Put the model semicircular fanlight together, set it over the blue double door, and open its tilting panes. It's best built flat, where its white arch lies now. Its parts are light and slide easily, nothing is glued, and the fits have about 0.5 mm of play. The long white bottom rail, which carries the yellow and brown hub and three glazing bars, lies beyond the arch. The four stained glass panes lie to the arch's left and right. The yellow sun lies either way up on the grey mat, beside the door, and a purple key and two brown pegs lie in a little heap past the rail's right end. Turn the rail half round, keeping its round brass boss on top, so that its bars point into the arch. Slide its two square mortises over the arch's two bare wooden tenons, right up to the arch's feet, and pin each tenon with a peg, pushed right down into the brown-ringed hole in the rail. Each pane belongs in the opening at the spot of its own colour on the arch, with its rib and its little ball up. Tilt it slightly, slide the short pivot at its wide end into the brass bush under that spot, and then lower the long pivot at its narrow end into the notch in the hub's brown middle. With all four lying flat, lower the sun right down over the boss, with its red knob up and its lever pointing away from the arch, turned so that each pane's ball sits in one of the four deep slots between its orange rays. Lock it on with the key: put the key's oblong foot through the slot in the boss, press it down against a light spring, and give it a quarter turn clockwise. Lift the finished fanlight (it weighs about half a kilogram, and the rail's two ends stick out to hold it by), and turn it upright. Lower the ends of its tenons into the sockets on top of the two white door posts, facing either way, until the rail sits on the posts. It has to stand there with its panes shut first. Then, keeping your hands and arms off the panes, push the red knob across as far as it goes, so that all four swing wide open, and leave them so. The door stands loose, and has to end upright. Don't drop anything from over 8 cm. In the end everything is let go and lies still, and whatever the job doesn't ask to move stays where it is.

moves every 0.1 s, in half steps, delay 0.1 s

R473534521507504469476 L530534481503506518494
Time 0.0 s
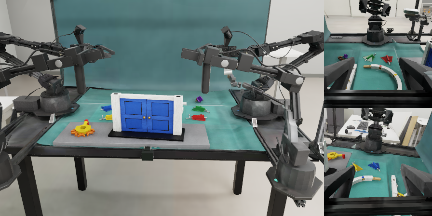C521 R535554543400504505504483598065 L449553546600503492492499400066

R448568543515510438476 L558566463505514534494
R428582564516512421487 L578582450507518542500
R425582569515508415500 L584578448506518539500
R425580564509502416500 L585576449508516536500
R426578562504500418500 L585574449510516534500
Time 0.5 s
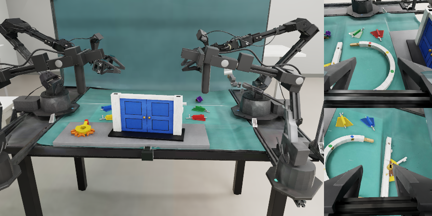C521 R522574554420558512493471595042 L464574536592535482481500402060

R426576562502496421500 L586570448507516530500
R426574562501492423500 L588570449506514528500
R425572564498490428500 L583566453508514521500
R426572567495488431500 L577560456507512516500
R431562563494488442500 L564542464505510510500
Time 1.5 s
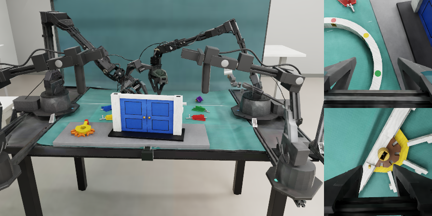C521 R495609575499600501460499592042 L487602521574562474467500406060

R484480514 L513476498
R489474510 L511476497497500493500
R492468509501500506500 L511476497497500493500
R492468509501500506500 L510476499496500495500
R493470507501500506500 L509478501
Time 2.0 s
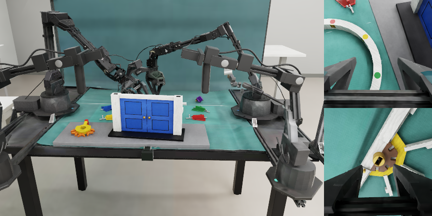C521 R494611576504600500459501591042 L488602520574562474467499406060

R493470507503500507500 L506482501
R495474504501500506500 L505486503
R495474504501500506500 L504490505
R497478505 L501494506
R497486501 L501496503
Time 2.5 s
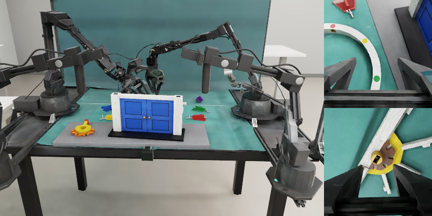C521 R493609577502600501459500591042 L489600520575561473466499406060

R500492500
hold
hold
hold
hold
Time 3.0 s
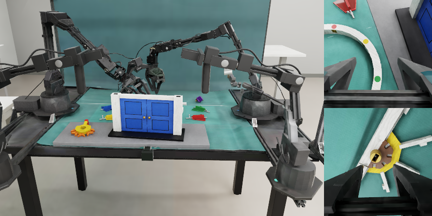C521 R493607577501600501459500591042 L489599520575560473466499406060

R501522498
R501536498
R504544498
R508550495
R510552495499502494500
R512552496498502492500
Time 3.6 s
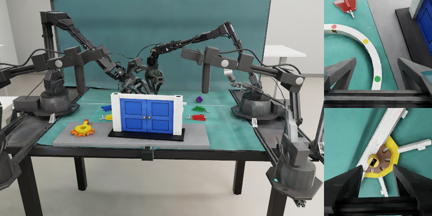C521 R492610577498600502459497591042 L489599520575560473466499406060

R512548496498500492500
R510540495498500492500
R510540495500500493500
R510542495499500494500
R510546495497500493500
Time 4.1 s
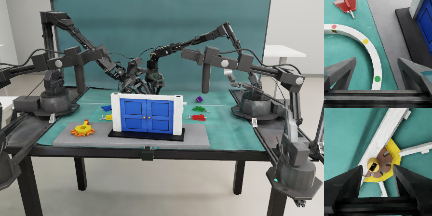C521 R492614577498600502459498591042 L489599520575560473466499406060

R511542493498500492500
R512536496498500492500
R512532496500500493500
R512528496500500493500
R510528495499500494500
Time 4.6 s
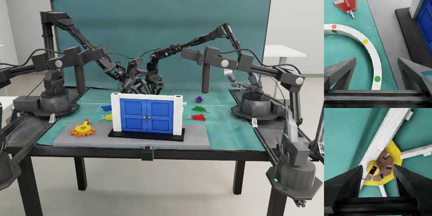C521 R492616577498600502459498591042 L489599520575560473466499406060

R510526495499500494500
R509522494
R507512497
R502506497
R501504498
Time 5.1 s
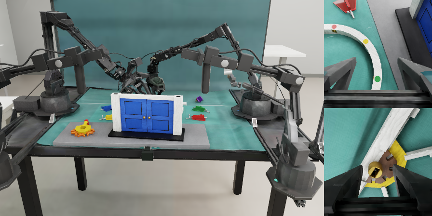C521 R493619577501600501459499591042 L489599520575560473466499406060

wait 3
R501500498498502499500
R506502494
R506502494
hold
hold
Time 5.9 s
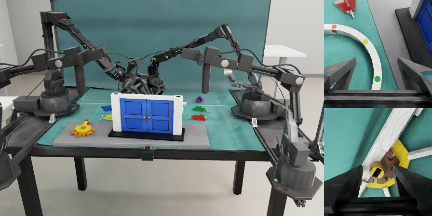C521 R494620577502600501460500592042 L489599520575560473466499406060

hold
R499496497
hold
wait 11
R500498500501500498460 L500500500501500498460
R500498500503498499460 L500500500500500500460
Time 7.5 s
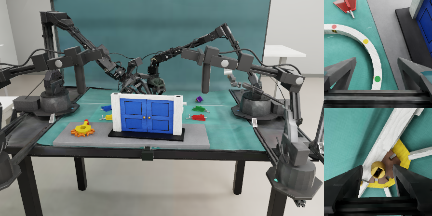C521 R494620576502600500460501592035 L489599520575560473466499406053

R497498501502500501472 L500500500500498500463
R496498500502500501479 L499500497502500501482
R497500501502500501479 L498500499500500500493
R497500501502500501479
hold
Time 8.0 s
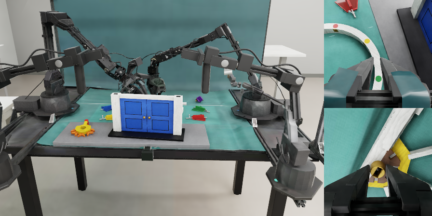C521 R495620576502600501460500592021 L489599520575560473467499406008

hold
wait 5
R500476500
R500452500497500501490
R499426502
R495408504
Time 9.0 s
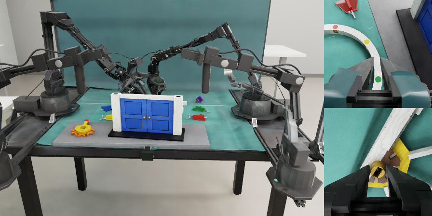C521 R495617576503600500460501592021 L489599520575560473467499406008

R496422500501522503490
R497442498501544503490
R499468494502568501490
R497480489502582501490
R497486489502588501490
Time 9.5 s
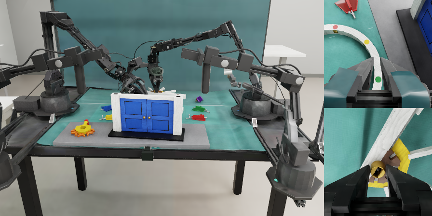C521 R495606575503600500492500600021 L489599520575560473467499406008

R497488489503588502490
R499488490503588502490
R502492489502588501490
R503496488502588501490
R505496489502588501490
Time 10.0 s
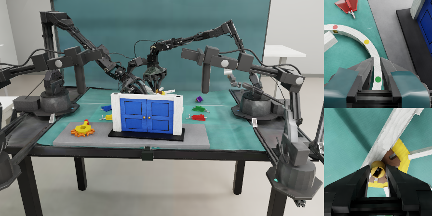C521 R495605572502600499561499579021 L489599520575560473467499406008

R505496489502586501490
R505496489500586500490
R505496489500588500490
R505496489500588500490
R506496490503588499490
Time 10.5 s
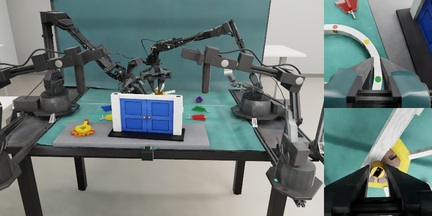C521 R495605568500600498598500518021 L489599520575560473467499406008

R506498487501588498490
R506498487501588498490
R506498490501588498490
R506498490503588499490
R508500491501588498490
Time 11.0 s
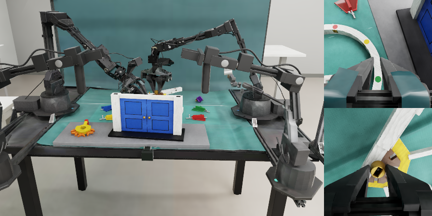C521 R495605565499600498585500447021 L489599520575560473467499406008

R506506490501578498490 L502518501
R506512490501568498490 L503532499
R508526491501538498490 L501548498
R508536491501514498490 L502554501499496506500
R507536493 L500552500499496506500
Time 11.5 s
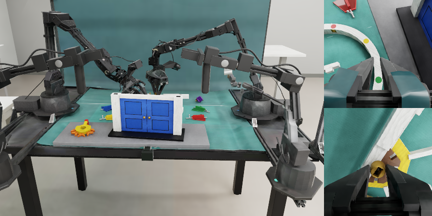C521 R495607562498600499548500412021 L489603520576559473466501406008

R508536495 L498546499
R508532498 L498540499
R509530501500500493490 L498534499
R511526502500500493490 L498526499
R511524502500500493490 L498522499
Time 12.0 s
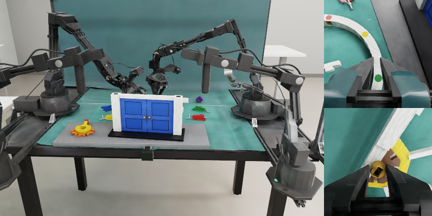C521 R495610561496600500547502412021 L490609520576560474467500405008

R511520502500500493490 L498518499
R511520502500500493490 L497516498
R511520502500500493490 L496512500
R511520502500500493490 L497512498
R508514503500500493490 L497512501
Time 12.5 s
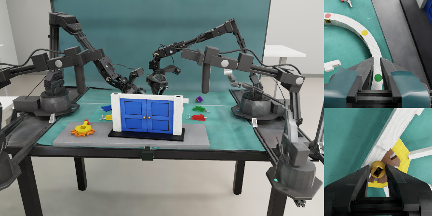C521 R495612561497600500547501412021 L490610520576560474468499405008

R506508501 L497512501
R502504501 L497510498
L498506499
hold
hold
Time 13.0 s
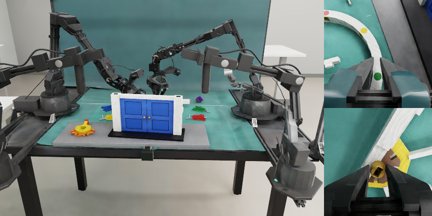C521 R496614561500600499547500412021 L490612520575561474467499405008

R497496501
R497496501
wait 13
R499506497 L500510500
R500510496 L500518500
R499512494502498501490 L500520500
R500512493 L500512500
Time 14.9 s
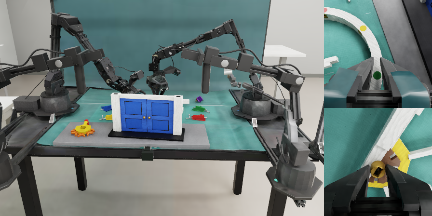C521 R495613561498600500547500412021 L490614520575561474468499405008

R504516490 L500510500
R506518490 L500512500
R506520490 L498518499
R507520488 L497522501
R506518490 L494522501
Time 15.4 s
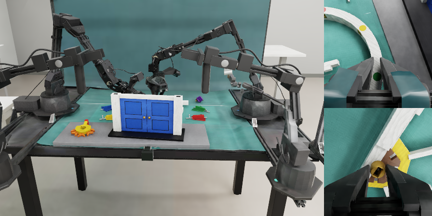C521 R495614560497600500547502412021 L490615519576559473468499405008

R507514493 L492522502503502507500
R509512494 L490522501503500507500
R509512494 L491522504503500507500
R509510494 L491520504503500507500
R509510494 L491520504503500507500
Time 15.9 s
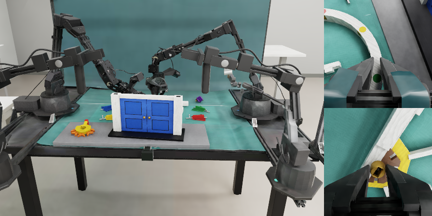C521 R495615560498600500547501412021 L491615519577558473468499405008

R505508496 L491520504503500507500
R502506497 L491522504503500507500
R503504499 L491522504503500507500
L491520504503500507500
L489522503503502507500
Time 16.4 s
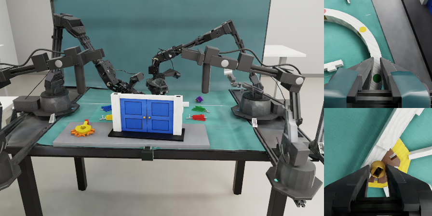C521 R495616559499600500548501412021 L491615519577558473468499405008

R501500498 L489522503503502507500
R500500496 L491522504503500507500
R501500491 L491522504502500508500
R500502486 L489520503502500508500
R500502481 L489520503503500507500
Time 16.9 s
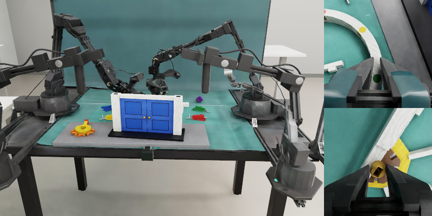C521 R495617559499600500547501412021 L491615519577558473467499406008

R499500478 L491522504503500507500
R501500472 L489522503505500508500
R501500468 L489520503503500507500
R499500467 L489522503502500508500
R498500466 L489522503502500508500
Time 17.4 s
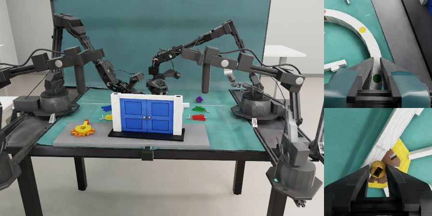C521 R496617557499600501547501412021 L491615519577558473467499405008

R498500466 L489522503505500508500
R500500465 L489522503505500508500
R499500471 L489522503503500507500
R499500471 L489522503502502508500
R500500469 L489522503502500508500
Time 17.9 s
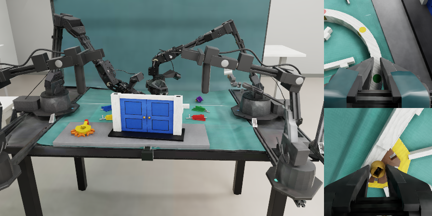C521 R495617554499600501547501412021 L491615519577558473468499405008

R499500467 L491522504503500507500
R501500472 L489522503505500508500
R500500469 L489520503505500508500
R500500469 L489522503503502507500
R499500467 L489522503502502508500
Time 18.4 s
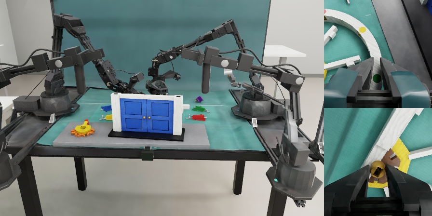C521 R495617551499600501547501412021 L491615519577558473468499405008

R498500468 L489522503502500508500
R498500468 L491520504503500507500
R500500469 L489520503505500508500
R499498471 L489520503505500508500
R499498476 L489522503503500507500
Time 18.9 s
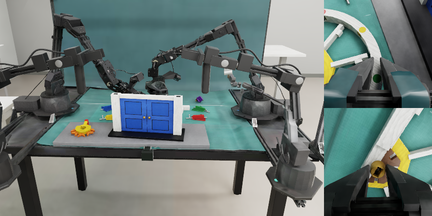C521 R495617548499600501547501412021 L491615519577558473467499405008

R499498478 L489522503502500508500
R500498481 L489522503502500508500
R500500481 L489522503503500507500
R500500481 L489522503503500507500
R500498481 L489520503503500507500
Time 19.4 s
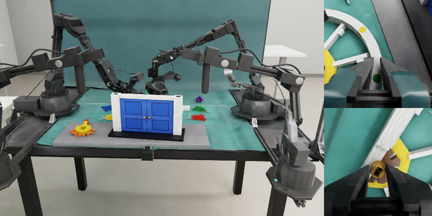C521 R495617547499600501547501412021 L491615519577558473468499405008

R501500484 L491520504505502508500
R501500484 L489520503503502507500
R499498483 L489522503502500508500
R501500484 L491520504502500508500
R500500493499498502521 L491520504502500508500
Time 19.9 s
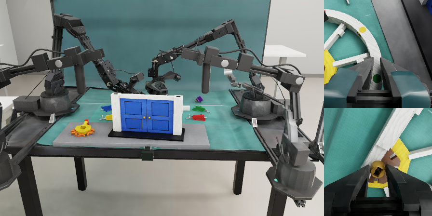C521 R495617547499600501547501412021 L491615519577558473467499406008

R500500500500500500521 L489520503503500507500
R500498500500500500517 L489520503505500508500
R500498507 L488522504505500508500
R499498513 L488522504502500508500
R498498515 L489522503502500508500
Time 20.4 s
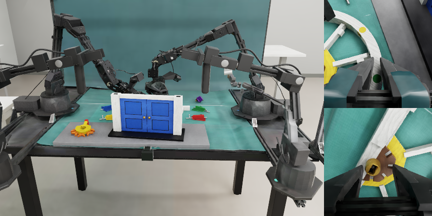C521 R495617545499600501548501412041 L491615519577558473467499405008

R498478515 L488522504503500507500
R498458515 L489522503503500507500
R503424518501492503500 L489520503503500507500
R509396524499482506500 L489522503505500508500
R534414540496452510500 L489522503505500508500
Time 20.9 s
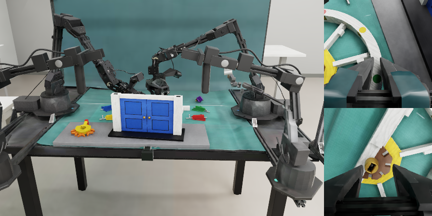C521 R497611545502600500552499414041 L491615519577558473468499405008

R557446552495428509500 L488522504502500508500
R577472562495416509500 L488522504502500508500
R584482561495414509500 L488522504504502509500
R587482561496416510500 L488522504504500509500
R586482558499416513500 L488522504503500507500
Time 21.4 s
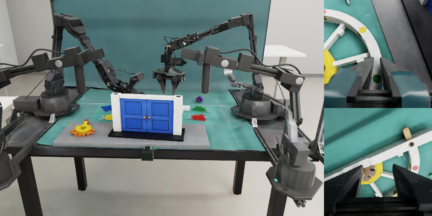C521 R512602555498600495592500461041 L491615519577558473467499405008

R588484559501414517500 L488522504503500507500
R591486558505414519500 L489520503503500507500
R594488561511416521500 L491520504503500507500
R596488562513418520500 L491518504503502507500
R596490562520418522500 L489522503505502508500
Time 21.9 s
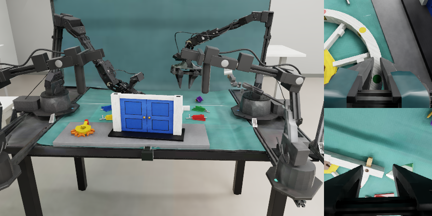C521 R532598567489599494593512533041 L491615519577558473468499405008

R598490563526420523500 L488522504505500508500
R594490561531428519500 L488520504502500508500
R589490557533436516500 L488522504502500508500
R573494550530450512500 L488522504502500508500
R559498541527462510500 L488522504505500508500
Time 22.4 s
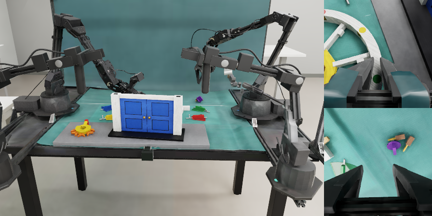C521 R553595579475597505553509584041 L491615519577558473467499406008

R540502530518476504500 L488522504505500508500
R527502521512484503500 L488522504502500508500
R512504515506494501500 L488522504502500508500
R505504510 L488522504503500507500
R502506508 L488522504505500508500
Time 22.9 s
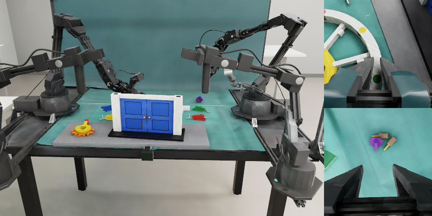C521 R560594583470595513537499593041 L491615519577558473467499406008

R502506508 L489520503503500507500
R500504507 L489522503502500508500
R500504507 L488522504503500507500
R500506507 L488522504504500509500
R500504504 L488522504502500508500
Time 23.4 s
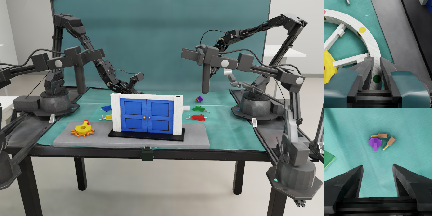C521 R561595584470595513537499593041 L491615519577558473467499405008

L488522504503500507500
L488522504503500507500
L489522503503500507500
L489520503503500507500
R491520504483500478484 L488520504505500508500
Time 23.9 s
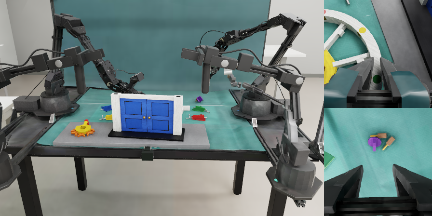C521 R561595584470595513538499593041 L491615519577558473467499405008

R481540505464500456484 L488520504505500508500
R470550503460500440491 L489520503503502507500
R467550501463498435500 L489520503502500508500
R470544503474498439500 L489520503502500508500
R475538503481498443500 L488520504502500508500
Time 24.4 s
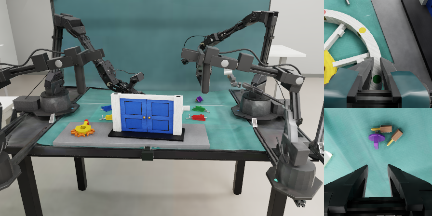C521 R557605585507599488542508590026 L491615519577558473467499405008

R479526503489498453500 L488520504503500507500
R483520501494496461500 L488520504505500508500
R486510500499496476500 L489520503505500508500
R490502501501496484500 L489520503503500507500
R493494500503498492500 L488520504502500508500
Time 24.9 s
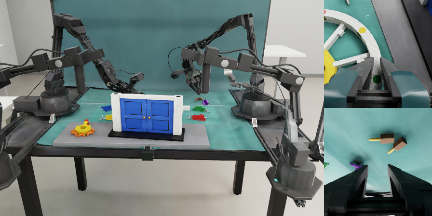C521 R553613586536591479544503590026 L491615519577558473468499405008

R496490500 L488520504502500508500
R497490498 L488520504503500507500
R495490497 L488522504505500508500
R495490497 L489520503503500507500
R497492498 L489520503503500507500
